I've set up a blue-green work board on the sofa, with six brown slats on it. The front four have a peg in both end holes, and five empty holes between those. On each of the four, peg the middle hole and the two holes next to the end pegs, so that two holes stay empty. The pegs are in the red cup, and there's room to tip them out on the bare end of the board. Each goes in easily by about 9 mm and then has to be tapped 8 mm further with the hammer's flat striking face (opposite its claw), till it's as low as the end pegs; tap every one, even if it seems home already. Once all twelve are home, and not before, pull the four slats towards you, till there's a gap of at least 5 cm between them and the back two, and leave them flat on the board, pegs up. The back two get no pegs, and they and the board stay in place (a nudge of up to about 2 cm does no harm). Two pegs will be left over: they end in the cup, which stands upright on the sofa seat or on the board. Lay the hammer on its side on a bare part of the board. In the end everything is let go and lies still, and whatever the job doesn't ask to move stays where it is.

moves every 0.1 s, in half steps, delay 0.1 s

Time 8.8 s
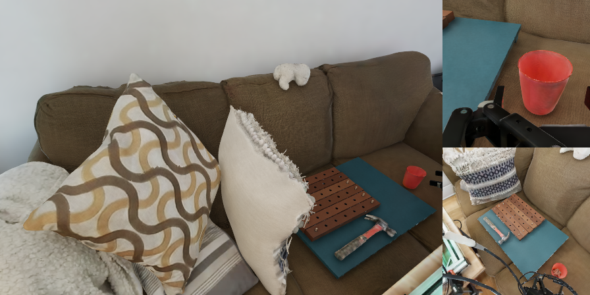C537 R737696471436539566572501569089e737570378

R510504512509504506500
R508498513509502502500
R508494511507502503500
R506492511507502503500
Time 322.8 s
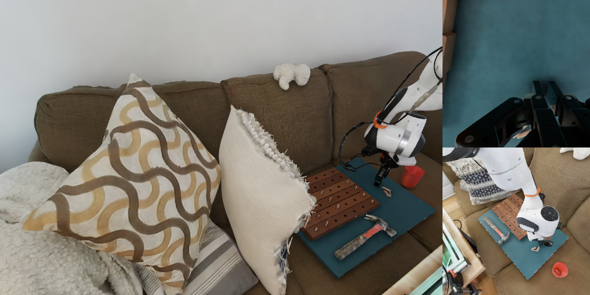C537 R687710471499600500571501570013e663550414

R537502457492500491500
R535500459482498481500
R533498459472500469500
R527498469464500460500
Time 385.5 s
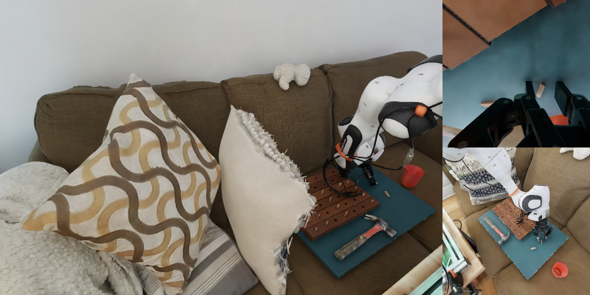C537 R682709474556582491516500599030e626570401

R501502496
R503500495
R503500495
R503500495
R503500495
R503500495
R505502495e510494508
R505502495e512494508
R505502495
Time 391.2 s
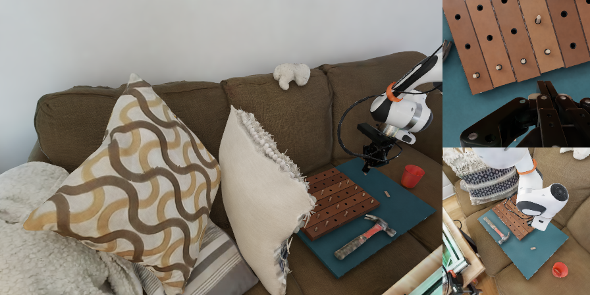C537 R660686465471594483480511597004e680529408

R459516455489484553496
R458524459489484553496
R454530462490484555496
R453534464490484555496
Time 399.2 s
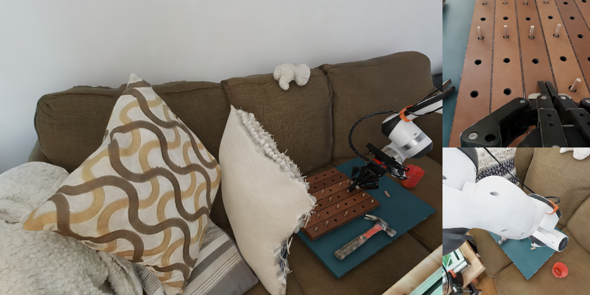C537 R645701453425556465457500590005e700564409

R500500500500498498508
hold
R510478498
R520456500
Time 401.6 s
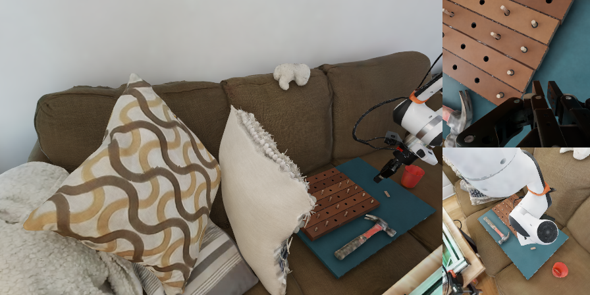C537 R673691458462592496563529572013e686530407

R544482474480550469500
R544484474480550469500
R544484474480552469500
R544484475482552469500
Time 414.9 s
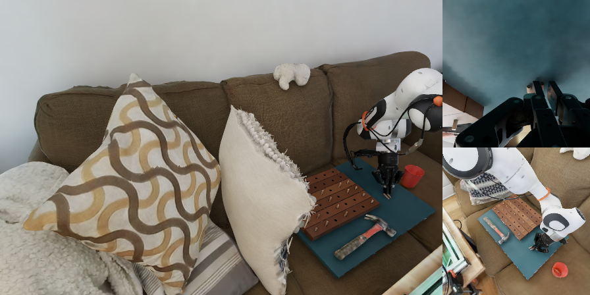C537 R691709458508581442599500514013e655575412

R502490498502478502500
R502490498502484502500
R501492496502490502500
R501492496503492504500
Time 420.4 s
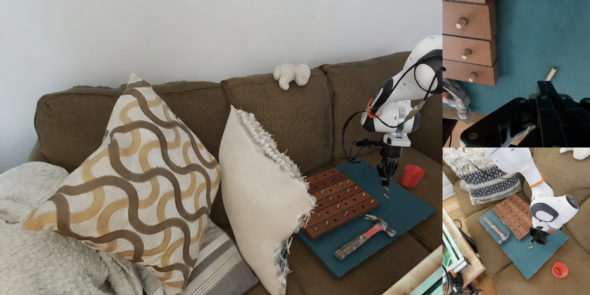C537 R681695456498592460580526554004e650546411

R471444477520472541496
R476450480520474541496
R478456480520474541496
R480464481518474541496
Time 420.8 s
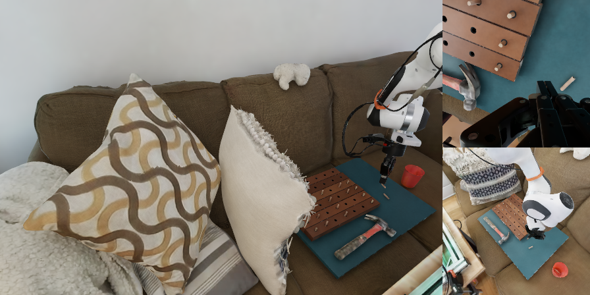C537 R675690454485593467562535570004e655536410

R481472483518474539496
R481482483518474539496
R481488485519474539496
R481492485519474539496
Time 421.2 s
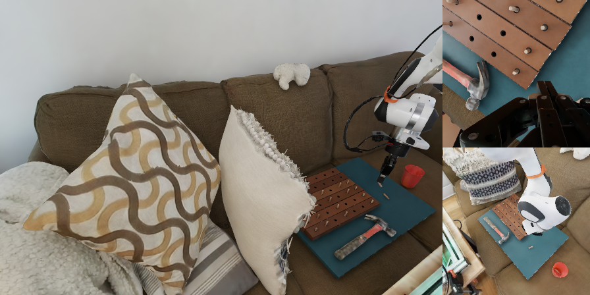C537 R670688452473592471544539581004e661531409

R483494485519474539496
R485494484517476537496
R485496484517476537496
R485496484517476537496
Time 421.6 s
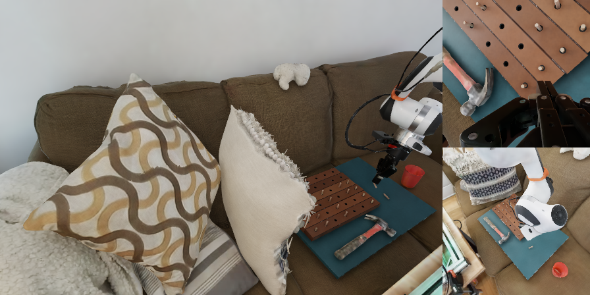C537 R664688451458587475518535592004e670530409

R481496483516474540496
R480496481514474542496
R480500481514474542496
R481504483514474542496
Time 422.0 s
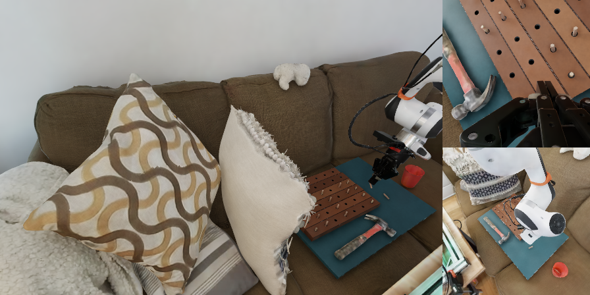C537 R660686449448582475498528596004e677530409

R481510485512474543496
R481516487512474541496
R482522489512474541496
R484530489512474541496
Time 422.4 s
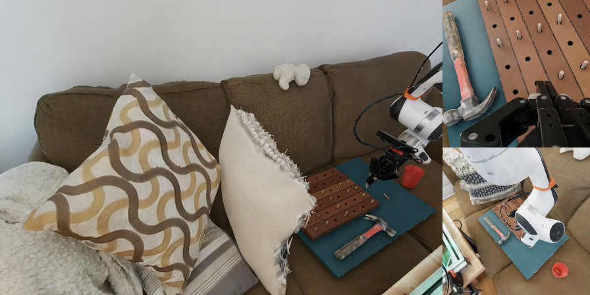C537 R654684447437572473477516596004e683532409

R485538486509472539496
R489550486506476533496
R494558487505480528496
R497560486502484522496
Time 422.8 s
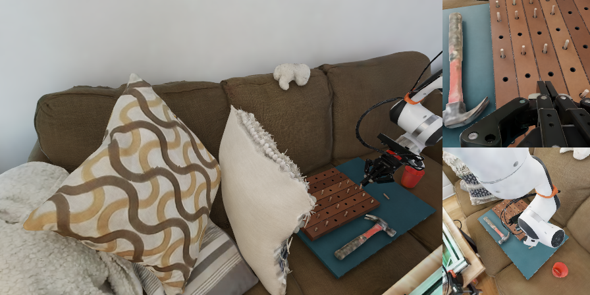C537 R649687445429563469461503592004e687539410

R504552487499488518496
R510548490496494511496
R517544493493498507496
R521538492491500504496
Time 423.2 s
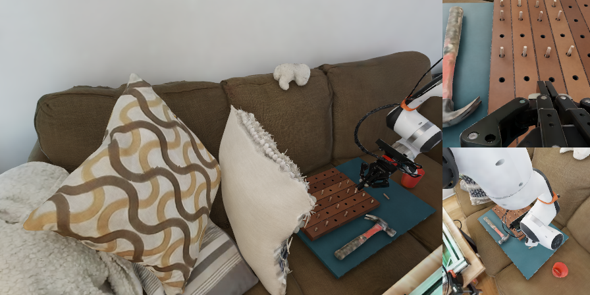C537 R647691445427560467457497590004e688545411

R521536490490500502496
R520532488490500502496
R520532486490500502496
R520530486490500502496
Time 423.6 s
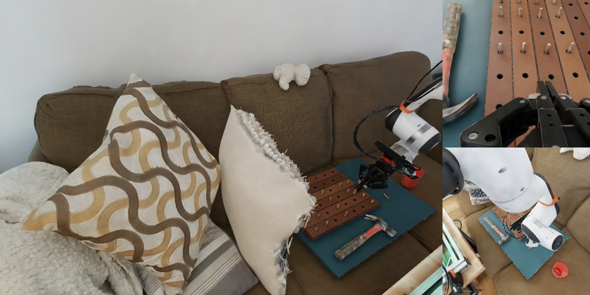C537 R647693446427559467456496590004e689547412

R522530486490500502496
R522528486490502502496
R521528484490502500496
R521526484490502500496
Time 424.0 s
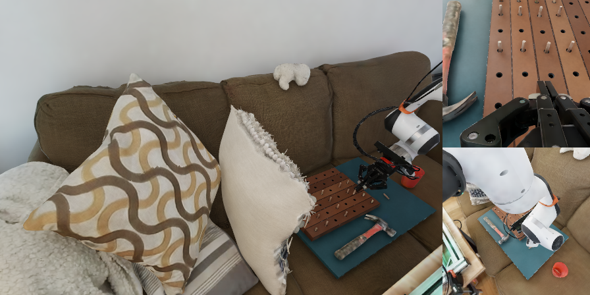C537 R647694446427559467456496590004e689549412

R521526484490502500496
R522526486490502500496
R522528486490502500496
R520526486490500500496
R517520491492500499496
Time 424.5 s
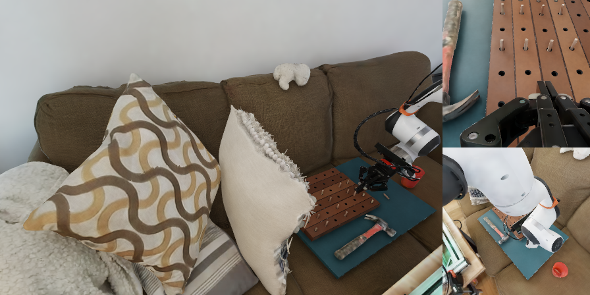C537 R648696444426558466456497590004e689550412

R511514494494500499496
R511510496
R509506496
R506504497
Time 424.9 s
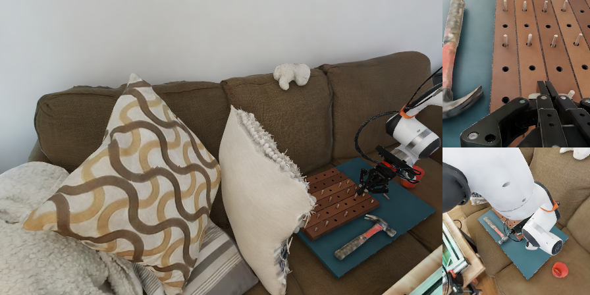C537 R649697444426557465457498590004e690553412

R502502498
R502502498
R502502498
R502504498
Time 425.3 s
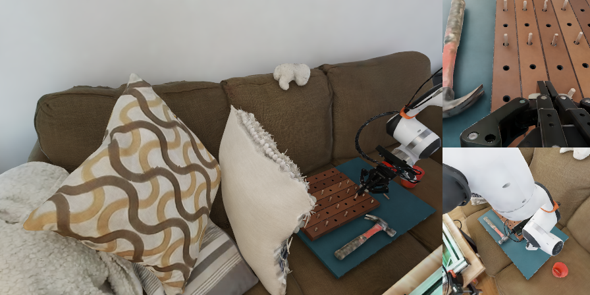C537 R649697444426557465457499590004e690553412

hold
hold
hold
hold
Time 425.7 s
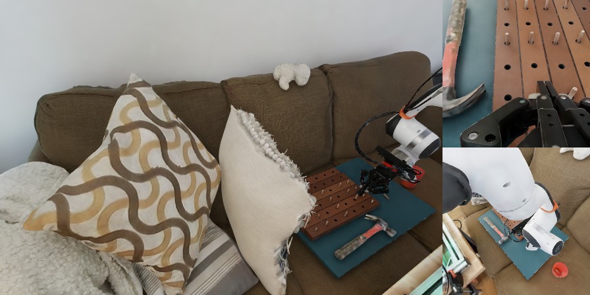C537 R649698444426557464456500590004e689553412

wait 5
R498498498
R498500498
hold
hold
R498502498
hold
hold
R498502500
hold
R500502502
R500502502
R500504502
R500504502
R500504502
R500504502
R501504504
R501504504
R501506504
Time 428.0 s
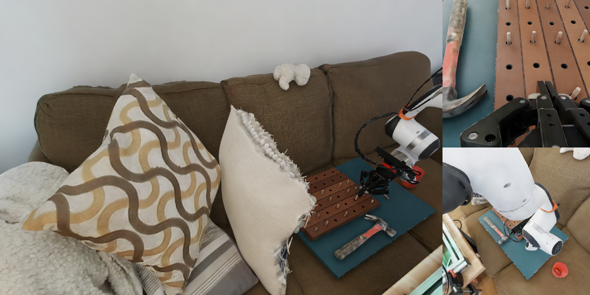C537 R649698443426557464456501590004e689554412

R500504502
R500504502
R500504502
R500504502
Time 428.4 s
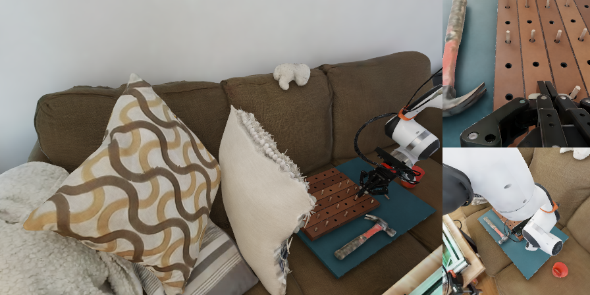C537 R649699443426557464456500590004e689554412

hold
hold
R500504500
R500504500
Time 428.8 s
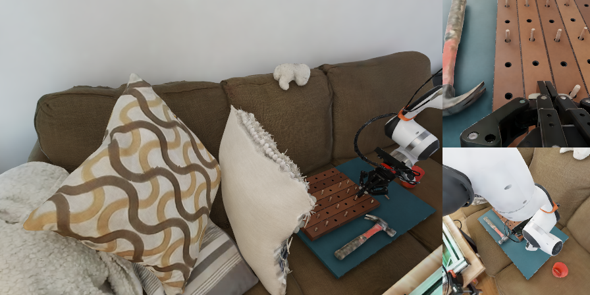C537 R649700443426557464456500590004e689555412

R500506500
R500506500
R500508500
R500510502
R500510502
R502508502
R502506500
R502502500
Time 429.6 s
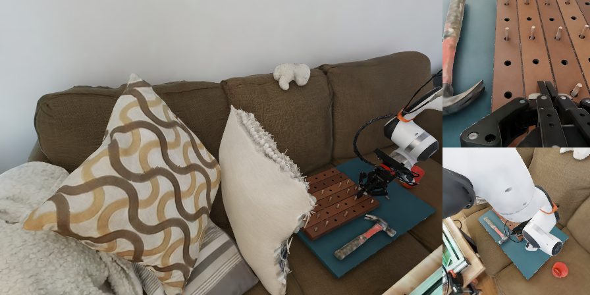C537 R649701443426557464456500590004e689556413

hold
hold
hold
R502500502500500500514
R502500502500500500509
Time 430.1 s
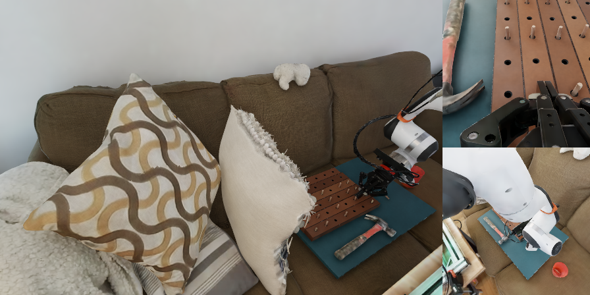C537 R649701443426557464456500590005e689556413

R502500500500500500508
hold
R507476503500500500500
R513454506500502498500
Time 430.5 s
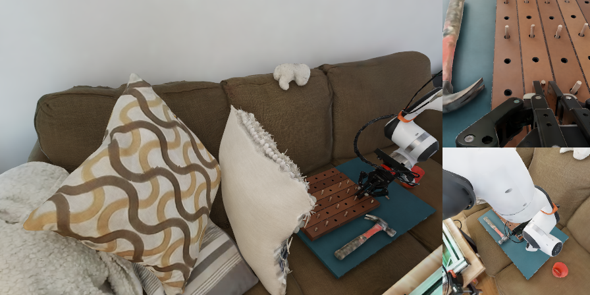C537 R650701444426557465457500590013e689556412

R522446508496512491500
R530442507491522483500
R533446500485532476500
R533452492482540471500
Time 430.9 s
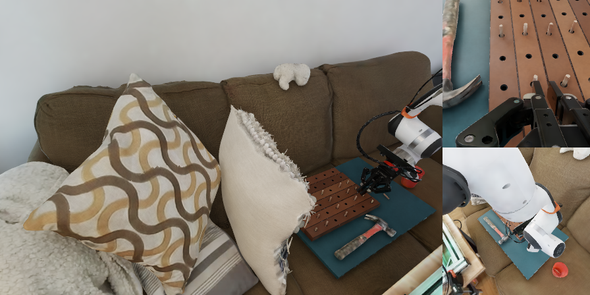C537 R654697447427561470464503593013e690551412

R532458488480544467500
R532460484479544465500
R532462484479544465500
R530462484479544463500
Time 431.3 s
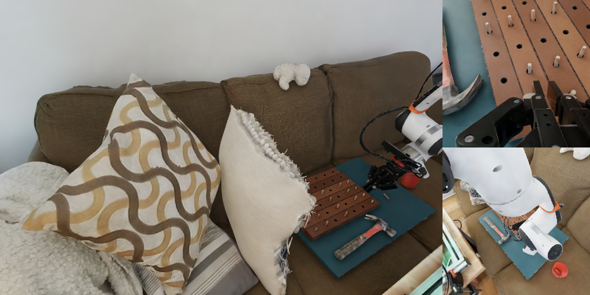C537 R660695449432571482489515598013e689542410

R530462484479546463500
R528460485479546463500
R528460485479546463500
R530460486479546465500
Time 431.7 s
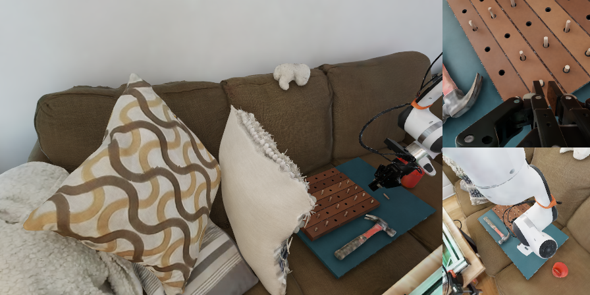C537 R665693449440579489512522597013e685535410

R530462486479546465500
R530464488479546465500
R530468488479546465500
R530470488482546467500
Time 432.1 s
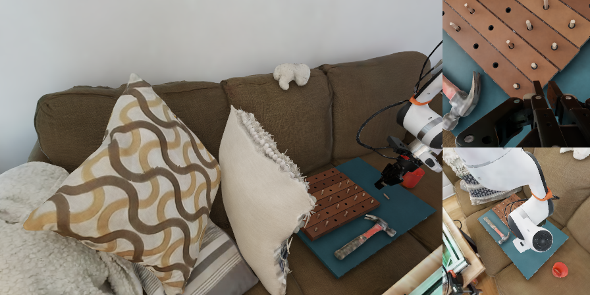C537 R670692450452588494536526589013e679530409

R528474489482548467500
R529478491482548467500
R531480490482548467500
R529480493484548466500
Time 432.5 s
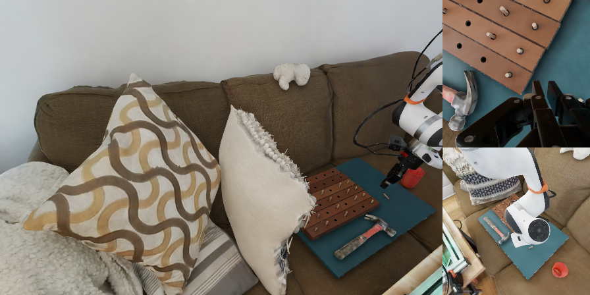C537 R676692450466594495560525576013e672528408

R529480493484548466500
R529482493484548466500
R531484494484546466500
R533488494483546464500
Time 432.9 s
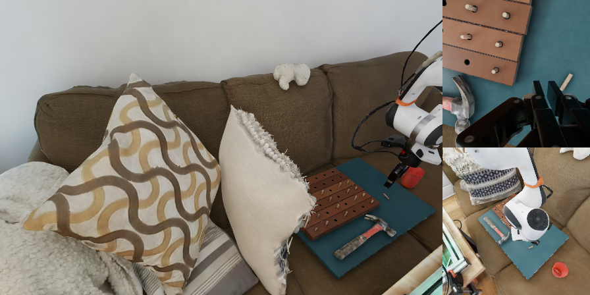C537 R681691451480598494579519558013e662528408

R533492492484542466500
R531498492484538468500
R527500493487532474500
R524500496488528478500
